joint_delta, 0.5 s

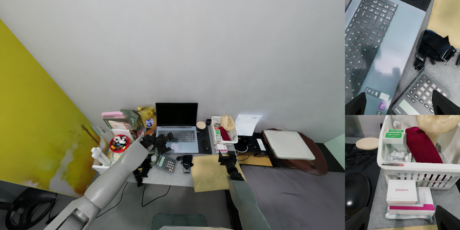R joints 10 -7 -4 71 -5 9 4, 543 -328 109, 94 -4 -33, -3 -100 3, 70. L joints 10 32 -33 -92 -7 30 44, 539 99 231, 31 -54 -78, -92 -38 -10, 71. Torso joints -65. Base. Camera 156 58 994, 65 2 -76, 2 -100 0

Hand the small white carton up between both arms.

R471502500423491567516501 L596492398560462417628501 B500500500
